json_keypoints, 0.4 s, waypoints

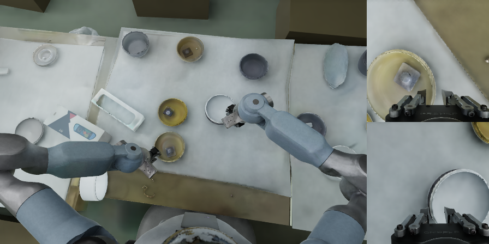R 504 -95 89, 20 15 -97, 78 57 25, 27. L 315 203 25, 20 -17 -97, -75 61 -26, 27. Camera 142 13 1132, 30 8 -95, 11 -99 -5
{"right": {"points": [479.8, -112.9, 204.8, 485.8, -108.6, 82.7, 522.7, -81.9, 94.5]}, "left": {"points": [290.8, 223.2, 140.9, 297.2, 217.7, 18.9, 332.6, 188.6, 31.3]}}

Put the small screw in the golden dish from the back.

{"right": {"points": [482.2, -113.4, 179.2, 487.7, -109.0, 57.1, 525.1, -82.0, 69.0]}, "left": {"points": [287.5, 222.7, 178.4, 292.9, 217.7, 56.2, 329.3, 188.8, 68.5]}}
